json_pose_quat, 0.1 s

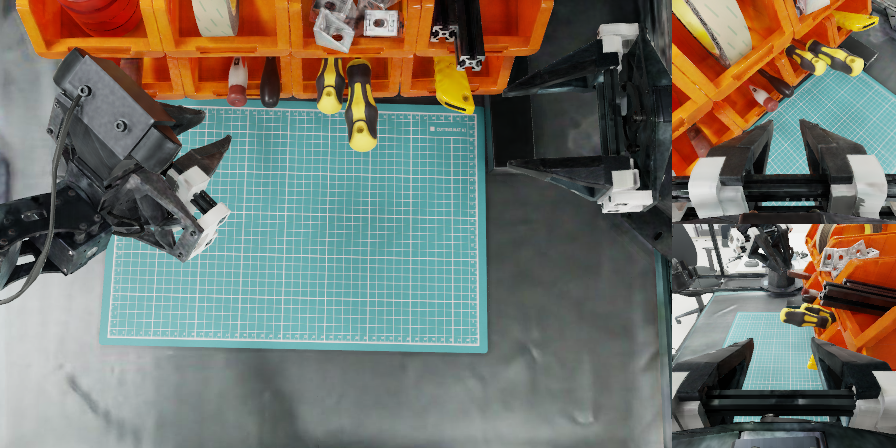R 4 -185 245, 1 98 -19, 100 -1 -1, 60. L 3 89 232, 56 -53 -63, -70 -72 -2, 27. Camera -163 -8 780, 16 -3 -99, -2 -100 2
{"right": {"position": [0.004, -0.185, 0.245], "rotation": [0.451, -0.549, -0.541, -0.451], "gripper": 0.060}, "left": {"position": [0.003, 0.089, 0.232], "rotation": [0.154, 0.836, -0.344, 0.400], "gripper": 0.027}}

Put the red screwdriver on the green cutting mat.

{"left": {"position": [0.013, 0.079, 0.234], "rotation": [0.116, 0.864, -0.256, 0.418], "gripper": 0.025}}
